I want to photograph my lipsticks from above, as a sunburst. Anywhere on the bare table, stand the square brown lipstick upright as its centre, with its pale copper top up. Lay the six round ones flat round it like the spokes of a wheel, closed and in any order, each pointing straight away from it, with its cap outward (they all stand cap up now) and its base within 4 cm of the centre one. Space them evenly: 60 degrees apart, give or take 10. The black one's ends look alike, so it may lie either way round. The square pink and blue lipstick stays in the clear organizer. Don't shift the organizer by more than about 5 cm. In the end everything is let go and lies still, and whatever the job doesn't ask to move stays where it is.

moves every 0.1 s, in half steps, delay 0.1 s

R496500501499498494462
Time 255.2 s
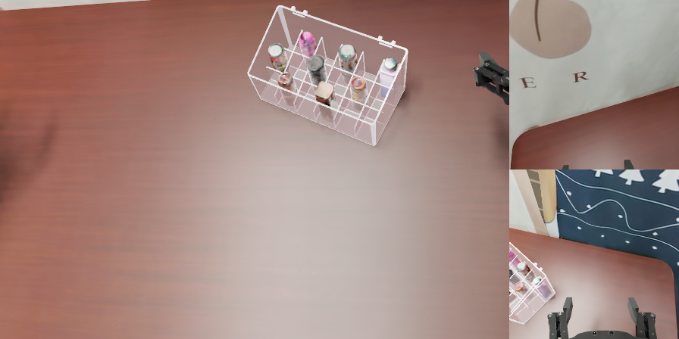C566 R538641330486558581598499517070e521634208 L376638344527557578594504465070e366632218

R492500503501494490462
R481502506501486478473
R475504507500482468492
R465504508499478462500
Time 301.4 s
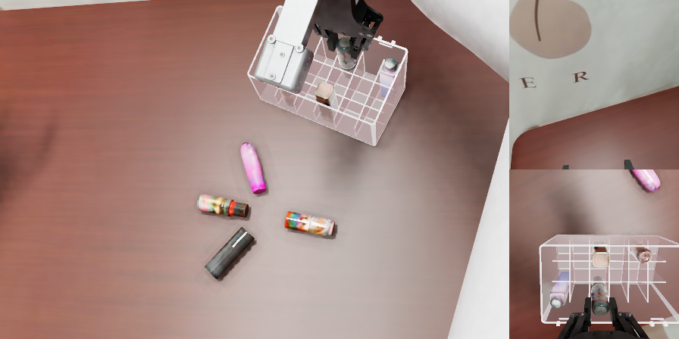C566 R493655347500600499413500549021e525558281 L376638344527557578594504465070e366632218

R500442502
R499434504
R499430504
R499446504
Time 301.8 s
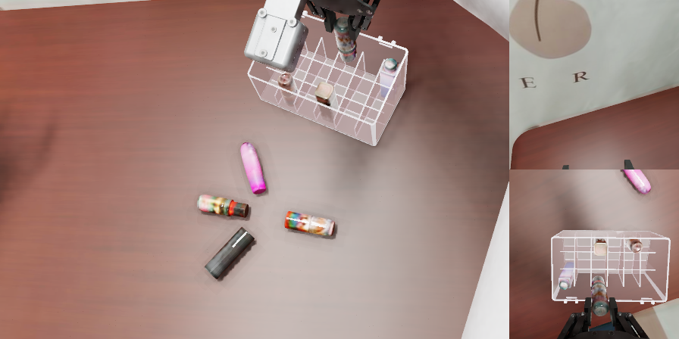C566 R494644346500600499413501549021e525552280 L376638344527557578594504465070e366632218

R499462504e495468495
R498482502e492478497
R502490504
hold
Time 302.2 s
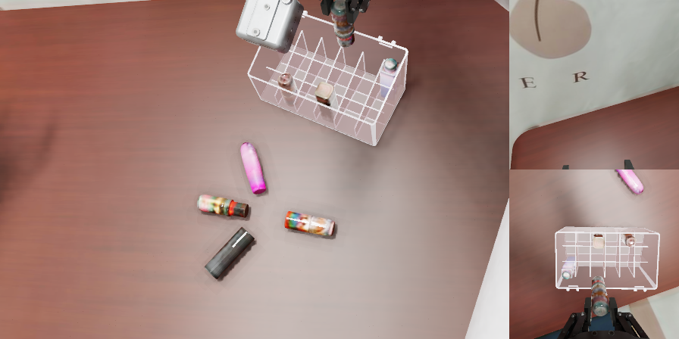C566 R494640347500600500413500549021e525548279 L376638344527557578594504465070e366632218

hold
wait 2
R493500489502496500500
R487500475504492499500
R477502446508482499500
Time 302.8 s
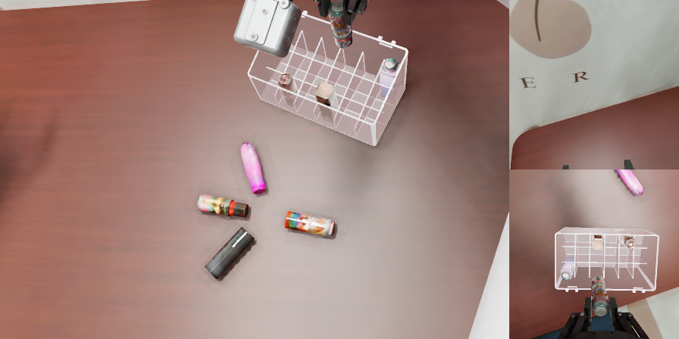C566 R492640346500600501412500547021e527547278 L376638344527557578594504465070e366632218

R468502423512474498500
R457502399514466498500
R452504391516464498500
R449508385516462498500e550494467
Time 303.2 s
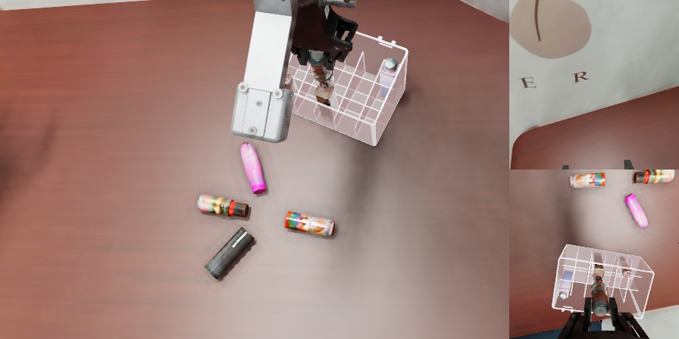C566 R484641328501599512404497526021e535540272 L376638344527557578594504465070e366632218

R449510385516462498500e543508474
R443514384514464500500
R445518386514462500500
R450534393514462498500
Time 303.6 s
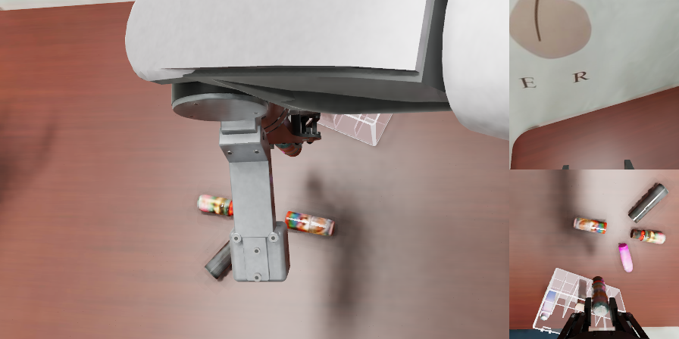C566 R474644306497597524400497500021e541541269 L376638344527557578594504465070e366632218

R455550397514462498500e491536521
R470570425512466498500e490558530
R482584452508472499500
R495572474502486498500
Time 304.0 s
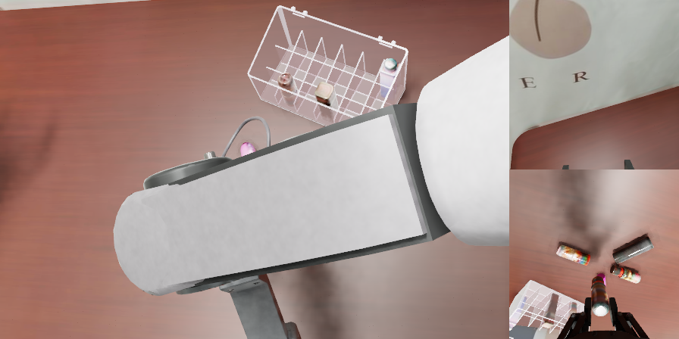C566 R467655294491593534403500476021e539547272 L376638344527557578594504465070e366632218

R500556484e500554512
R502532498e510548503
R501522496
R502512488494500499500
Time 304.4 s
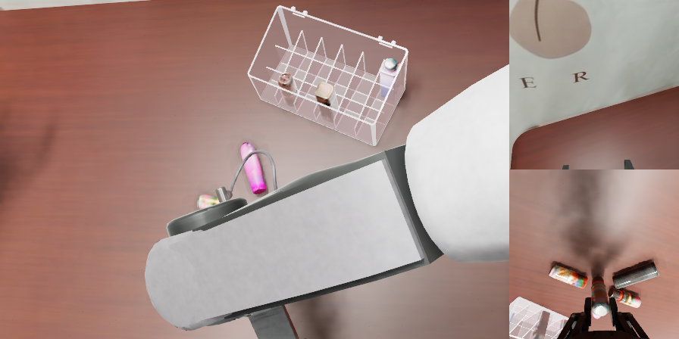C566 R467663291492594533403501474021e539555274 L376638344527557578594504465070e366632218

R505512479490500497500
R506516471488500498500e512526497
R509524461483500496500e514534496
R512538454477502495500
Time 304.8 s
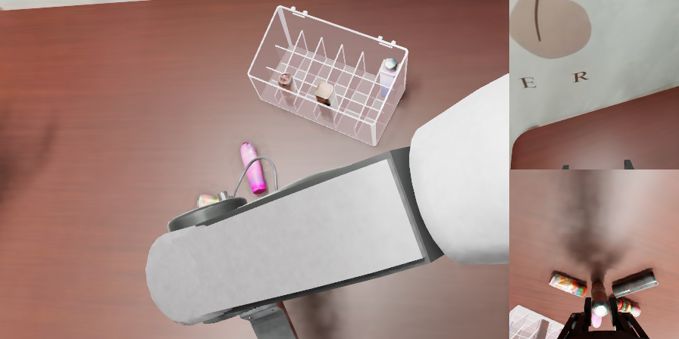C566 R468666286494597525404501473022e539558274 L376638344527557578594504465070e366632218

R511542462479502495500
R507540477483500496500
R505540477481500496500
R504532485485502496500e496534502
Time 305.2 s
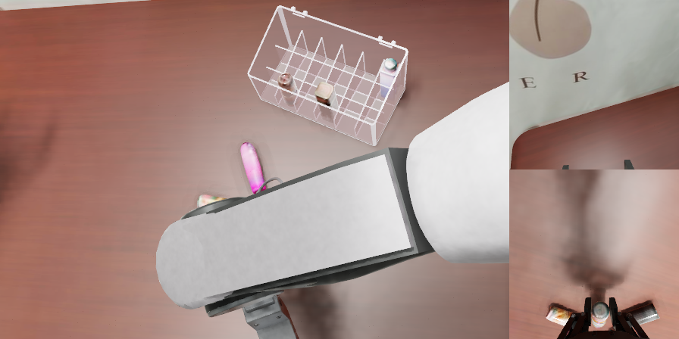C566 R470673280497599511404500474021e539563274 L376638344527557578594504465070e366632218

R503526492489500495500e500532500
R499514496494500499514
R500506500498502500514
R500500502500502500510
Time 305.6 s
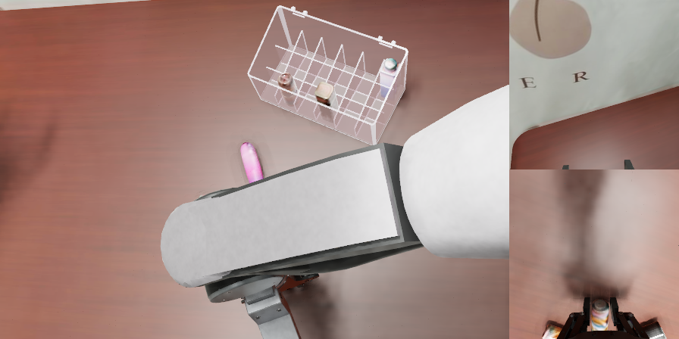C566 R471677279499600507404500473032e538566275 L376638344527557578594504465070e366632218

hold
hold
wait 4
R500486500
R500472500
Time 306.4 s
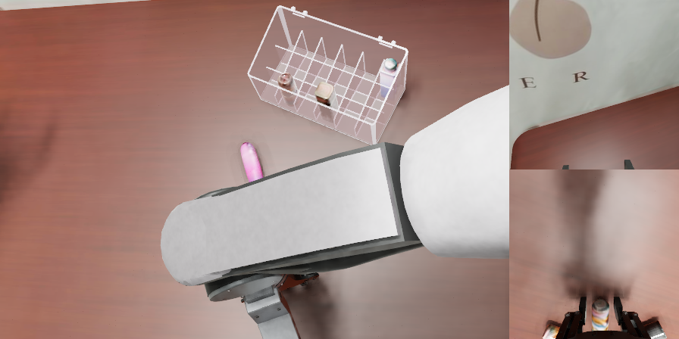C566 R471676279499600506403501475034e539565275 L376638344527557578594504465070e366632218

R499448524500510500500
R500430546500522500500
R501434589502532502500
R504446614500536502500
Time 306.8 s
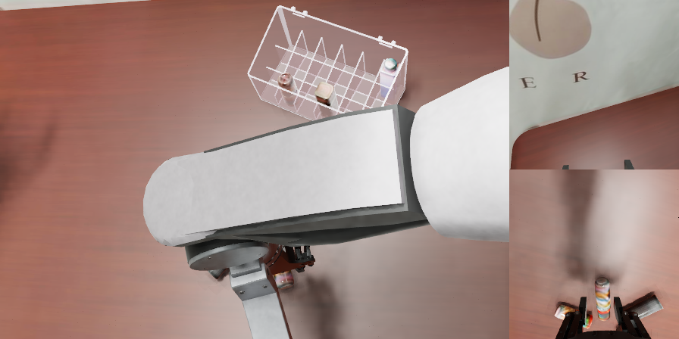C566 R471665286499600504401500488034e540561274 L376638344527557578594504465070e366632218

R506458628500540500500
R504464628500540500500
R504470627500538500500
R506474626500538500500
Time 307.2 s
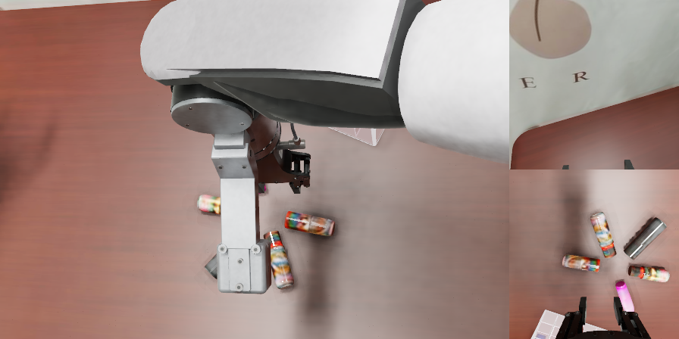C566 R473658311500600503401500517034e536559276 L376638344527557578594504465070e366632218

R503478623498538500500
R503482619498536500500e437496528
R501486601498530500500e437494526
R505490588500526498500
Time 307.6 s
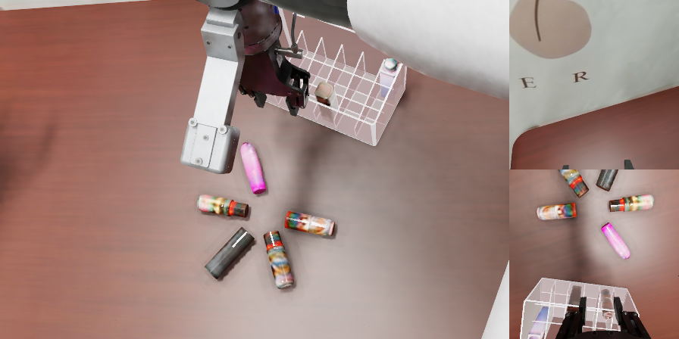C566 R473654333500600500409500541034e527559280 L376638344527557578594504465070e366632218

R503496558500518500500
R500502534500510500500
R498500514e480492504
R497500504e488488502
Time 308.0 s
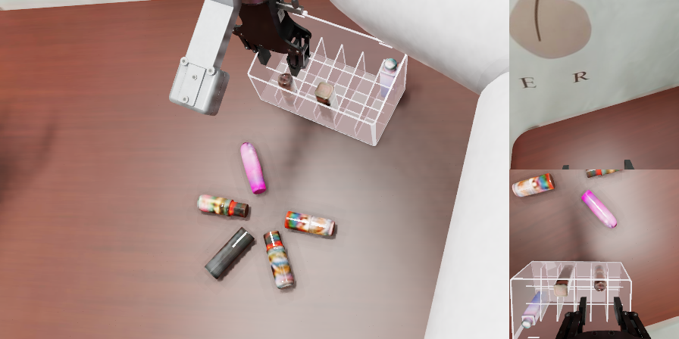C566 R474654341500600499413500549034e520560283 L376638344527557578594504465070e366632218

hold
hold
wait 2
R500516500
R500534500
